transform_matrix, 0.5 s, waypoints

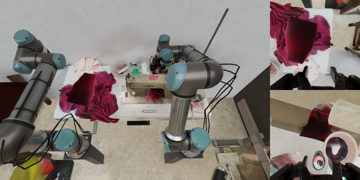R 563 -193 83, -19 8 -98, -25 96 13, 57. L 441 498 310, 24 0 -97, 0 100 0, 60. Camera -200 -9 1072, 52 0 -86, -1 -100 0
right matrix: -0.947 -0.255 -0.194 0.563 -0.274 0.958 0.081 -0.193 0.165 0.130 -0.978 0.083; gripper: 0.057
left matrix: -0.971 -0.003 0.239 0.441 -0.003 1.000 0.002 0.498 -0.239 0.002 -0.971 0.310; gripper: 0.060

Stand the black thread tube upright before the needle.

right matrix: -0.948 -0.256 -0.189 0.562 -0.275 0.958 0.083 -0.191 0.160 0.131 -0.978 0.078; gripper: 0.000
left matrix: -0.971 -0.003 0.239 0.441 -0.003 1.000 0.003 0.498 -0.239 0.002 -0.971 0.310
